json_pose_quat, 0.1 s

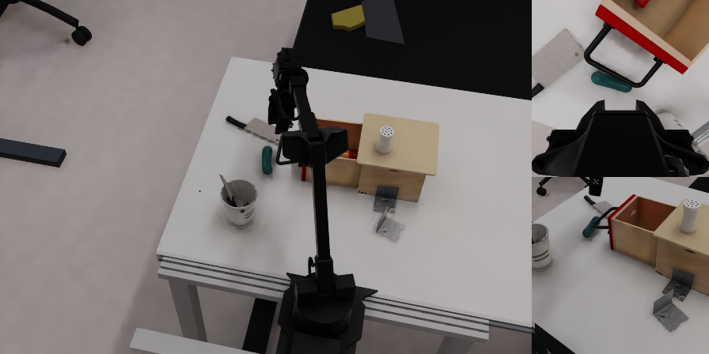R 370 156 126, -21 12 -97, -81 -58 11, 32. Camera -529 -17 1118, 60 13 -79, 21 -98 -1
{"arm": {"position": [0.370, 0.156, 0.126], "rotation": [0.002, -0.879, 0.460, 0.122], "gripper": 0.032}}

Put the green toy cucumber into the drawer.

{"arm": {"position": [0.371, 0.170, 0.113], "rotation": [-0.030, -0.913, 0.383, 0.134]}}
